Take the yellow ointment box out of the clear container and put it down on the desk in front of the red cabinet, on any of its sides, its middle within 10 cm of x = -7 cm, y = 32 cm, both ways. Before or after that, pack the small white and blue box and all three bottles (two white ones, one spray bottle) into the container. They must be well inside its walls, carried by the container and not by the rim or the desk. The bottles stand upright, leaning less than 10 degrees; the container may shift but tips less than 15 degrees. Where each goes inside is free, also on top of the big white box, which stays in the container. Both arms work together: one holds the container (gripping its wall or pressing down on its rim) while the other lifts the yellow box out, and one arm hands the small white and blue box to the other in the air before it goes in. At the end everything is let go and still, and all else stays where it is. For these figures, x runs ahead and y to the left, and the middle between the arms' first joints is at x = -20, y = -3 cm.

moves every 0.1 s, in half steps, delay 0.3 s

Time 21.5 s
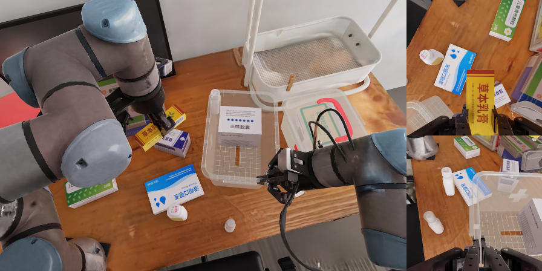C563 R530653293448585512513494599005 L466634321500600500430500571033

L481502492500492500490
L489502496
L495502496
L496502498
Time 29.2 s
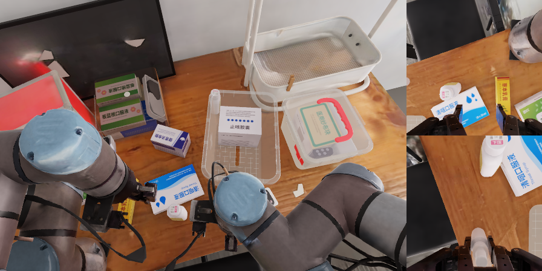C563 R510668269500600500509500600028 L455643280500600500400500509054

R546340598 L582572486
R561362627 L568562487
R570398650 L546542491
R577428665 L528526494
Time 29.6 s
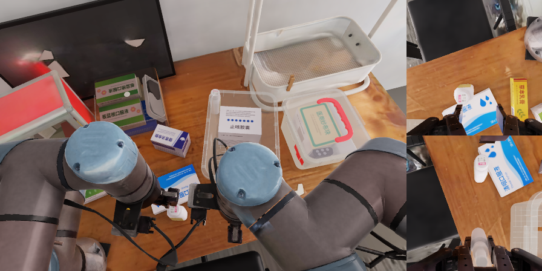C563 R512648273500600500509500600028 L466650278500600500400500509054

R574454662 L515514496
R572472656 L506508498
R562488636 L503504498
R555498619
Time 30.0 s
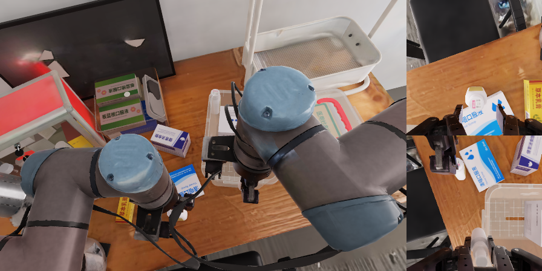C563 R520634290500600500509500600028 L473655277500600500400500509054

R541508592
R532516569
R521516544
R512512526
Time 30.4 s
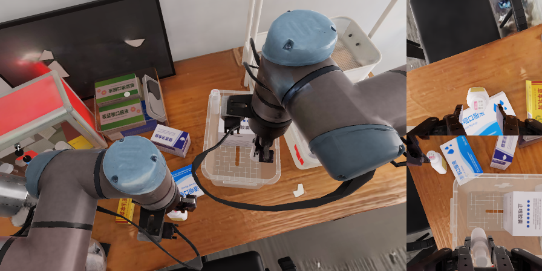C563 R527631307500600500509500600028 L474656277500600500400500509054

R505508514
R502506506
R501504504
R500504503
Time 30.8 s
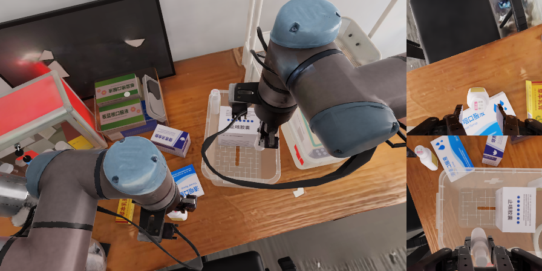C563 R530632313500600500509500600028 L474656277499600500400499509054

hold
hold
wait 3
R500518500 L501516502
R500536500 L501532502
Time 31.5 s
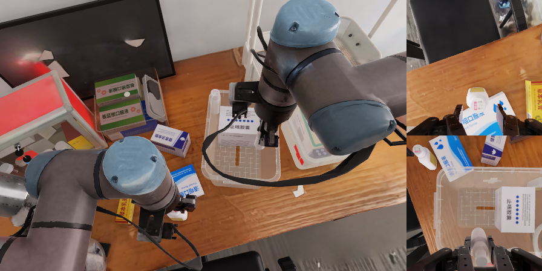C563 R530633314500600500509500600028 L473656277500600500400500509054

R500574500 L500550500
R500604500 L498562501
R500638500 L498558501
R500660500 L498552501
R500664497 L498536501
R500660497 L497524500
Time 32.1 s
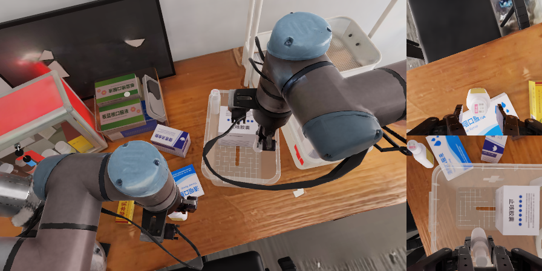C563 R530640315500600500509500600028 L474661277500600500400500509054

R502640496 L499514498
R502622496 L499508498
R502596496 L499504498
R500574497
